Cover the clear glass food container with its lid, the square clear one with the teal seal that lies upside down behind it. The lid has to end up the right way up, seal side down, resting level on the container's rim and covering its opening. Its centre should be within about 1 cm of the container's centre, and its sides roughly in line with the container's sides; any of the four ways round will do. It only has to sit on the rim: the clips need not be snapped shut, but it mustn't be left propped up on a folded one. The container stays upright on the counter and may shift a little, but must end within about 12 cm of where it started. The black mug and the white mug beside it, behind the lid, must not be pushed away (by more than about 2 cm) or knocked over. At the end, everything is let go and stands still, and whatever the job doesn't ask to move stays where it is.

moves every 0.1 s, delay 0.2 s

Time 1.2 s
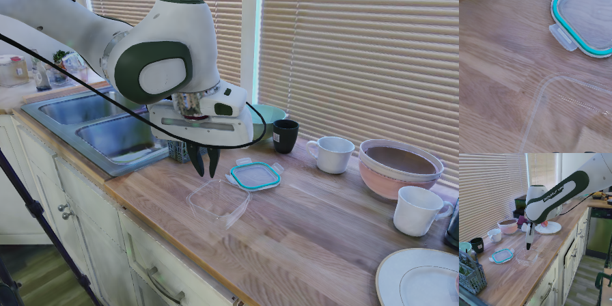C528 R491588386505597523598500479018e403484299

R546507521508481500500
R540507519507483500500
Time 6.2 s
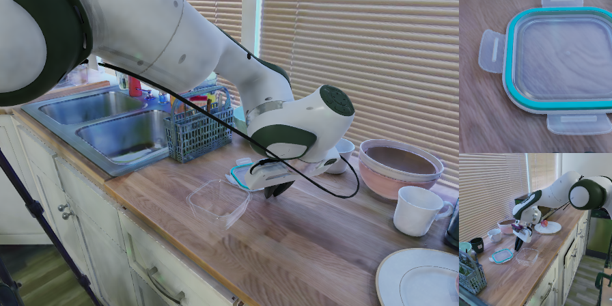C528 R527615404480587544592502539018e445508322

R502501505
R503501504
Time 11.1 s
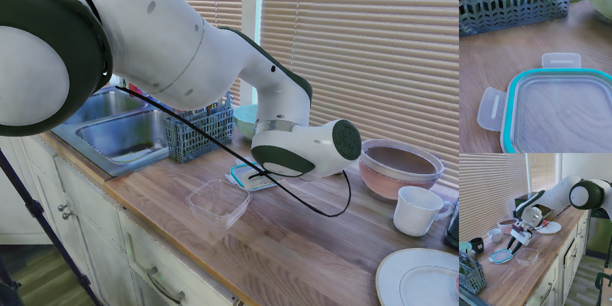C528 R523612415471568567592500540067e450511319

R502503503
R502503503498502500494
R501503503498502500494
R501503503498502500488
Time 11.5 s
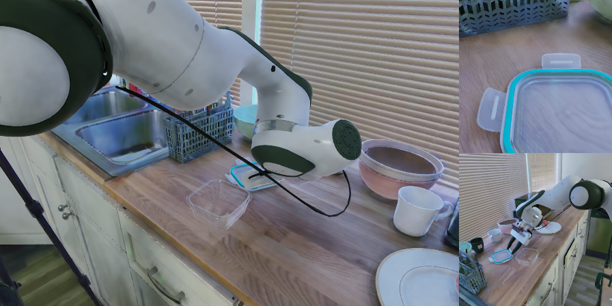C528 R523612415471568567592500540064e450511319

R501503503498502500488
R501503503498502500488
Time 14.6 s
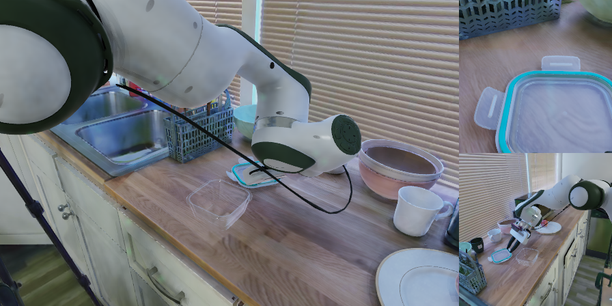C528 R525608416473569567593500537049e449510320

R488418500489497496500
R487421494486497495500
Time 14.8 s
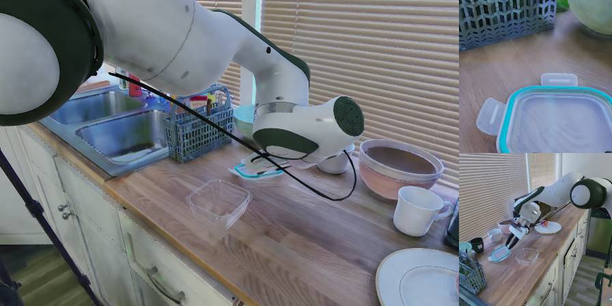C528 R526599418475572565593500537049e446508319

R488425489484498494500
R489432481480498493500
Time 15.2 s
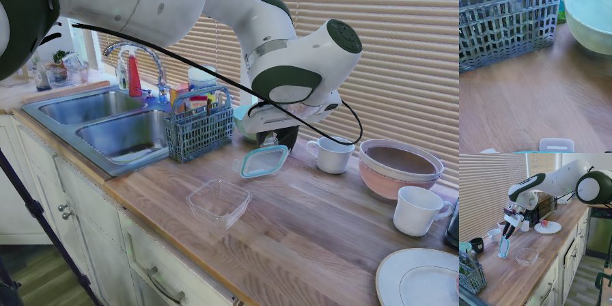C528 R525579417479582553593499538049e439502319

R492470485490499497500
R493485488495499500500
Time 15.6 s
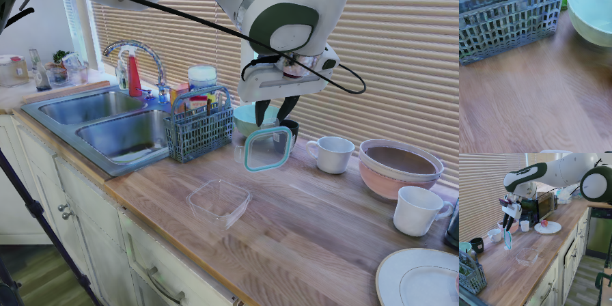C528 R524568415484589543593498537049e435499319

R494494493498498501500
R493494494
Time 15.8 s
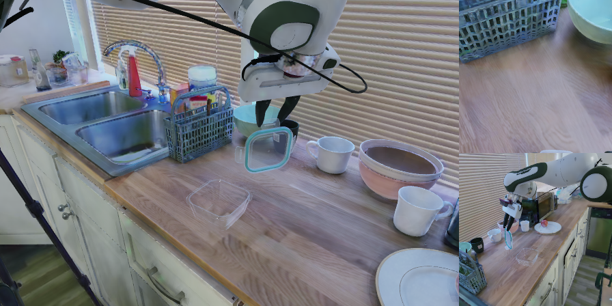C528 R524569414484589542593499537049e435499319

R493493494
R493493494
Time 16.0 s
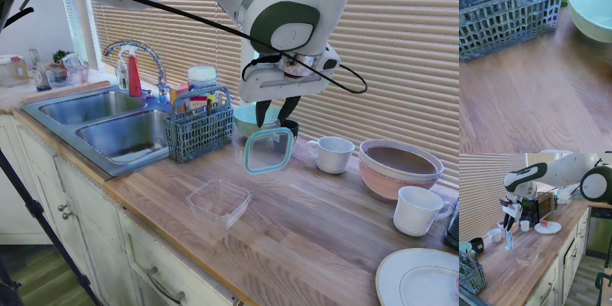C528 R524569414484589542593499537049e435499319

R493493494
R493493494
R493493494
R494493494
R496492495
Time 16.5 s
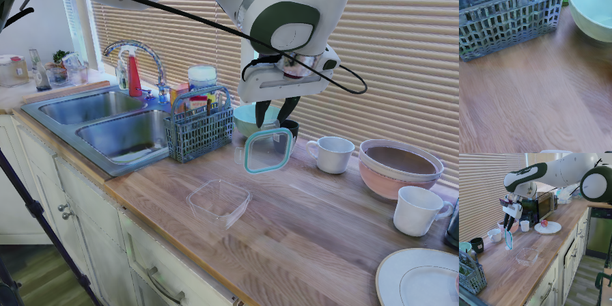C528 R524569413483590541593500538049e435499319

R497493496
R498495497
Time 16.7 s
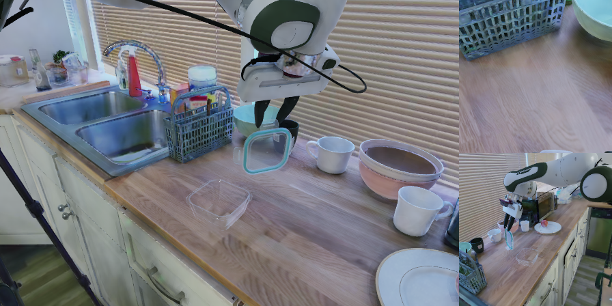C528 R523568413483590541592500538049e435499319

R498496497
R498497497
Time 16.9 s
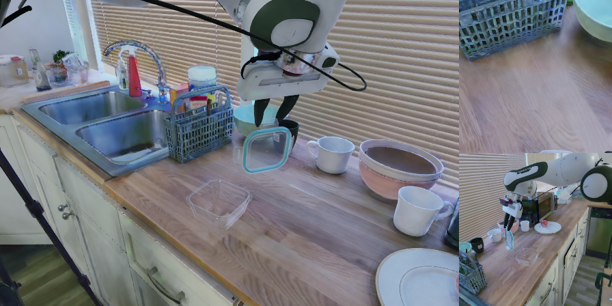C528 R523568413483590541592500539049e435499318

R498497497
R498497497
R498497497
R498497497
R498497497
R499497498
R499498498
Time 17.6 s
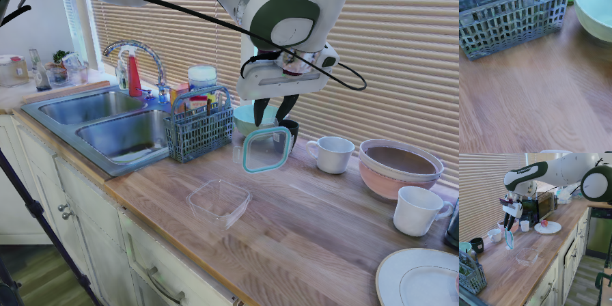C528 R523568413483590540592500539049e435499318

hold
hold
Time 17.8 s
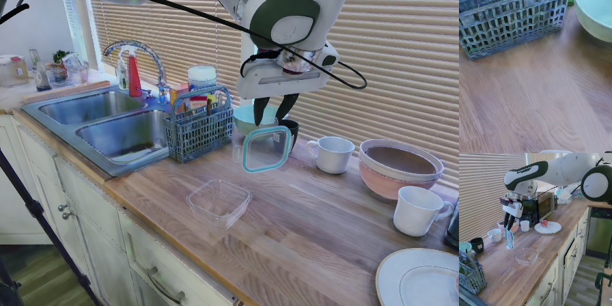C528 R523567412483590540592500539049e435499318

hold
hold
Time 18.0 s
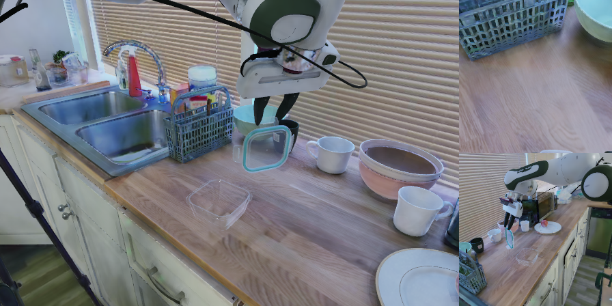C528 R523567412483590540592500539049e435499318

hold
hold
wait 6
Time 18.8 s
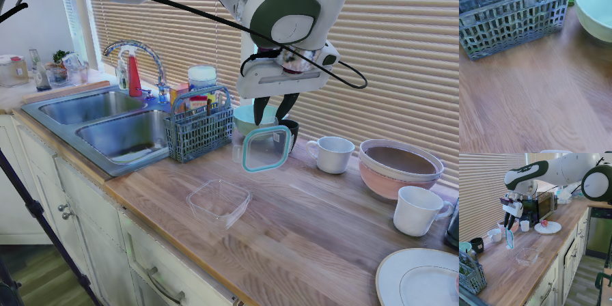C528 R523567412483590540592500539049e435499318

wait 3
R496492488495494498509
R492484476490487496500
R489478467487482494500
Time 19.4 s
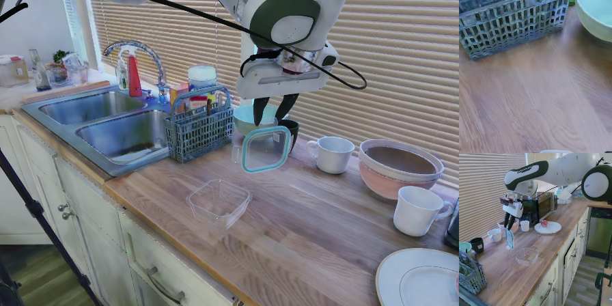C528 R522567411483590539592501540049e435498318

R489473464486478493500
R489478463487477491500
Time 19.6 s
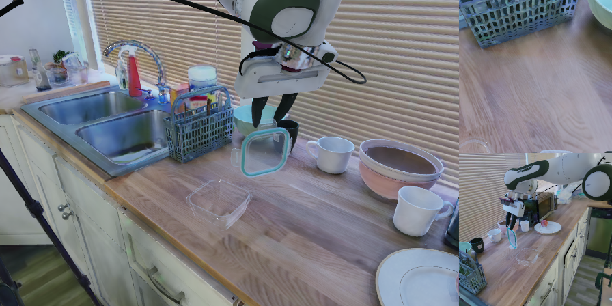C528 R520565406482593531589502546049e433497317

R489485463487477491500
R488493461487477490500
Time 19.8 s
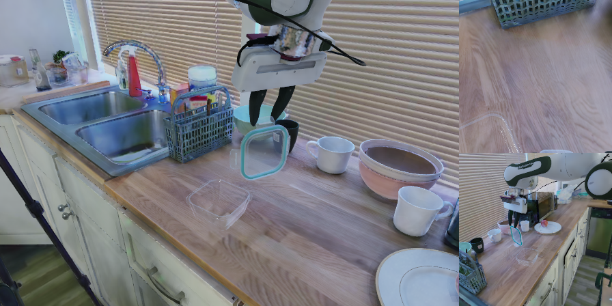C528 R518561400483596521584503555049e432496316

R485499459487476489500
R482503456488476488500
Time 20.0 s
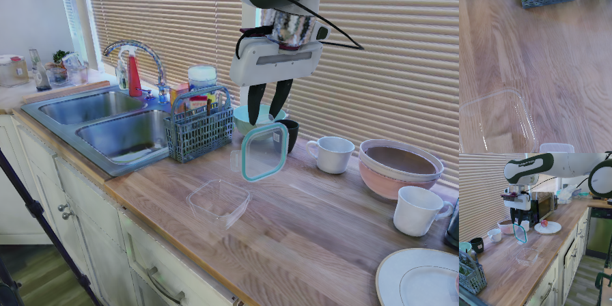C528 R517559394486598513578503563049e429494315

R479504454488476488500
R482505459490479487500
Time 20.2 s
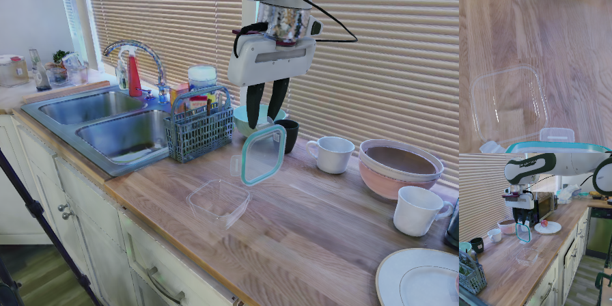C528 R516560387491600503570504571049e425492313

R485506465492482487500
R490518477494487488500
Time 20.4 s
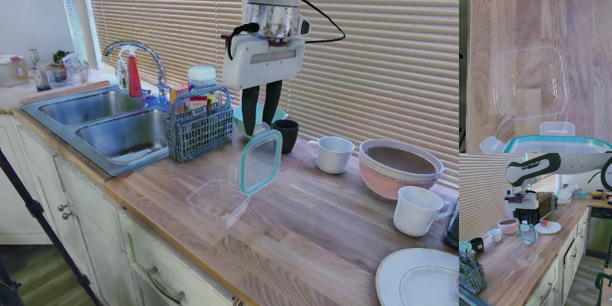C528 R513560381496600496563506577049e420489310

R495530487495492489500
R491539500495494490500
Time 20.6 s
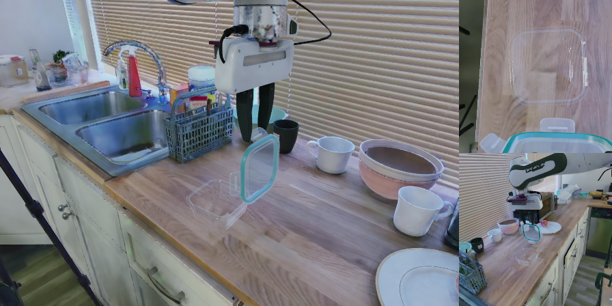C528 R511561376503600491558506581049e416487307

R486543509495497490500
R478531518494498488500
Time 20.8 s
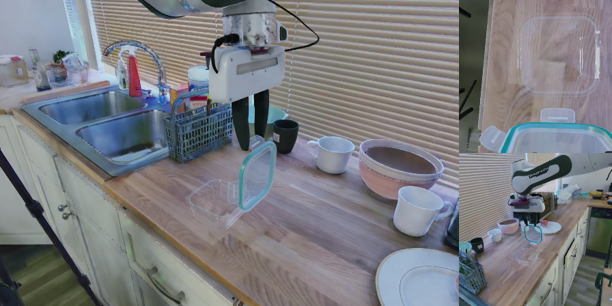C528 R511566374508599488556506583049e413487306

R472517522493499486500
R467506525492500484500
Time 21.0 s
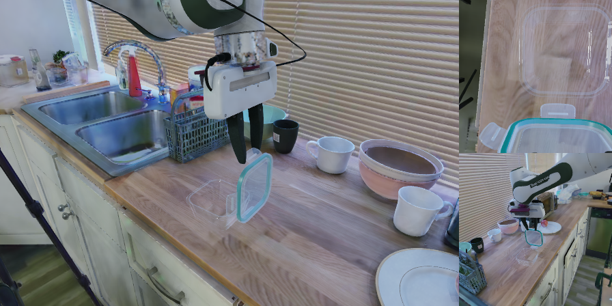C528 R508573376513598483555507583049e412486307

R465501527492500482500
R464504527492500482500
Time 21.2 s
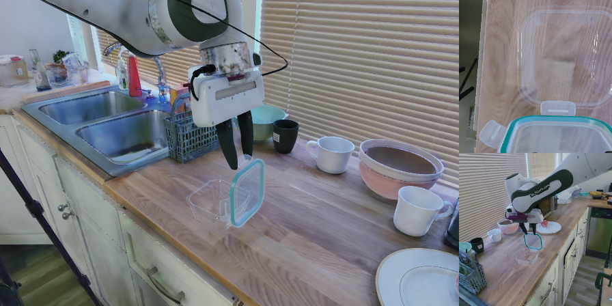C528 R503576379520595478555508583049e411486307

R464509526492500483500
R472509519494501488500
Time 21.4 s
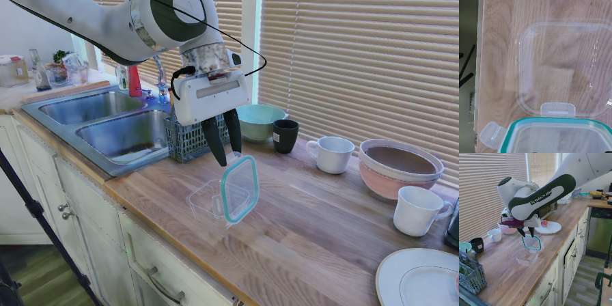C528 R498576384530592473555506583049e409486308

R475514518493501488500
R477519519492501488500
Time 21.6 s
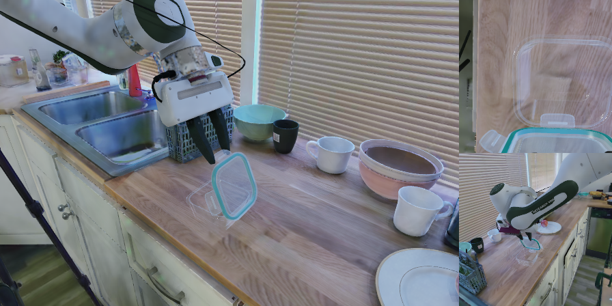C528 R492578387537588470555506583049e407486309

R481520519493502489500
R480528521493502489500
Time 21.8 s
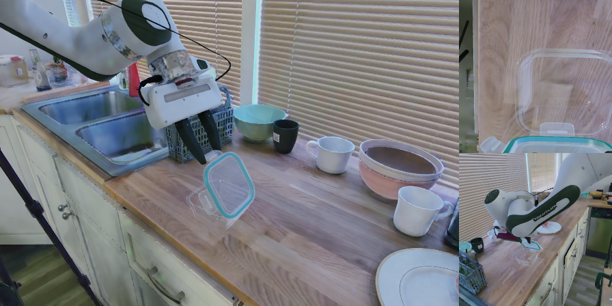C528 R488579389543584466555505583049e407486310

R481533521492502488500
R486530518493501490500
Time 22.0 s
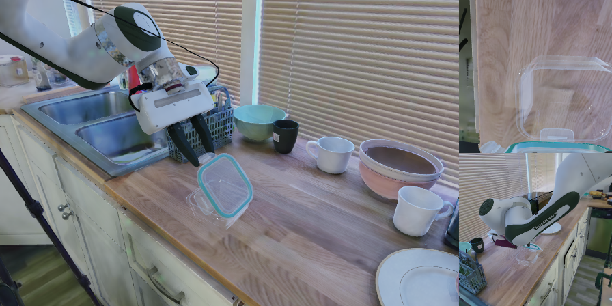C528 R485583391548580463556505583049e408487313

R487535517493501490500
R490534516493502491500
